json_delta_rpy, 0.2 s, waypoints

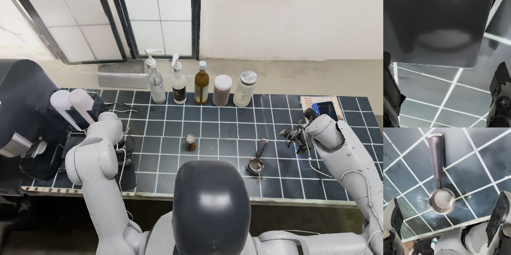R 420 -365 209, 31 8 -95, -54 -80 -25, 96. L 391 371 37, -13 -4 -99, 95 28 -13, 98. Camera 16 22 1070, 46 3 -89, 5 -100 -1

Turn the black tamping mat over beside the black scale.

{"right": {"position": {"x": -0.1, "y": 0.0, "z": -0.2}, "grip": 0.79}, "left": {"position": {"x": -0.6, "y": -0.4, "z": -17.4}, "rotation": {"roll": 0.1, "pitch": 0.5, "yaw": 0.5}}}
